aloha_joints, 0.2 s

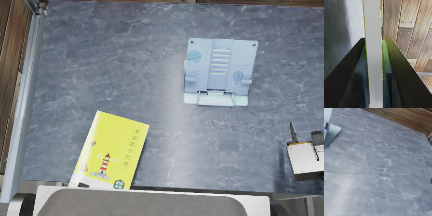R joints 58 -85 72 119 -48 -25 -153, 309 -407 155, 93 1 -36, 14 -94 31, 82. L joints -23 -96 123 -91 7 -58 -61, 115 214 78, 96 -28 -1, 1 0 100, 7. Camera 62 -11 957, 33 2 -94, 5 -100 0
[-0.397, -1.669, 2.150, -1.586, 0.123, -1.012, -1.068, 0.08, 1.012, -1.475, 1.252, 2.069, -0.832, -0.433, -2.670, 1.00]

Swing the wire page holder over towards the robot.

[-0.310, -1.667, 2.187, -1.791, 0.174, -0.883, -1.062, 0.00, 1.012, -1.475, 1.252, 2.069, -0.832, -0.433, -2.670, 1.00]
